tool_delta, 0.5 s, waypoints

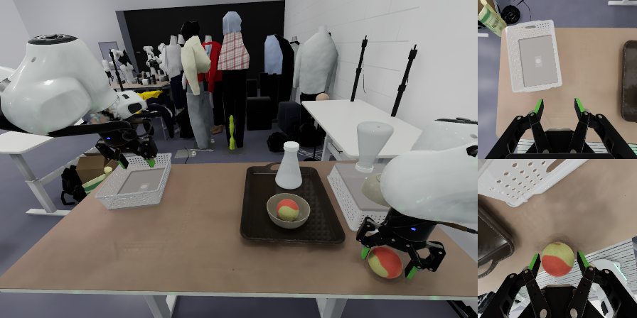R 321 468 306, -10 99 -3, 85 7 -53, 83. L -310 295 528, 0 93 36, 100 0 1, 75. Camera 496, -2 48 88, 100 5 0

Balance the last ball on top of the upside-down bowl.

R500499504500500500443 L500500500500500500499
